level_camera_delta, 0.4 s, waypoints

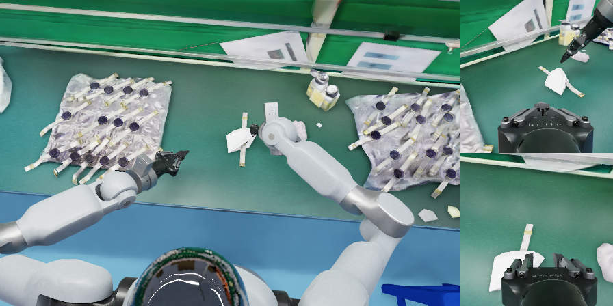R 121 1182 564, -10 87 49, 99 4 12, 36. L -125 1128 445, 56 56 61, 74 0 -68, 0. Camera 1246, 1 93 37, 100 -1 0

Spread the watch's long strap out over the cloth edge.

R473510541488512497501 L500500500500500500500
